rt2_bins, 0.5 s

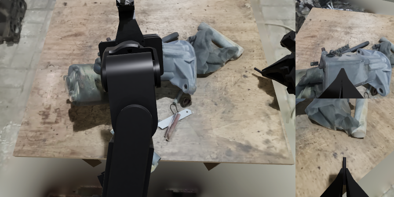R 580 -53 29, 39 57 -73, 83 -56 0, 4. L 534 285 182, 77 10 -63, 13 -99 0, 0. Camera 244 233 548, 44 4 -90, 4 -100 -3

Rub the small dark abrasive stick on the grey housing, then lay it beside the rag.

0 127 128 120 128 128 128 255 128 128 128 128 128 128 255
